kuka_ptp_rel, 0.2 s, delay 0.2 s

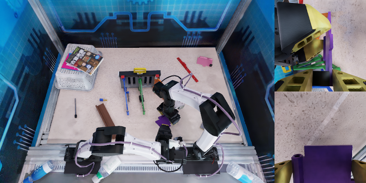R joints 36 98 63 -68 -4 89, 184 -151 70, -23 -7 -97, -77 -60 22, 71. L joints -94 122 82 -39 -66 16, 118 -117 104, 90 -14 -41, -39 15 -91, 22. Camera -151 12 970, 49 1 -87, 0 -100 -1

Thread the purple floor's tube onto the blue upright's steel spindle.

R: GRIP(61.0)
L: GRIP(8.5)
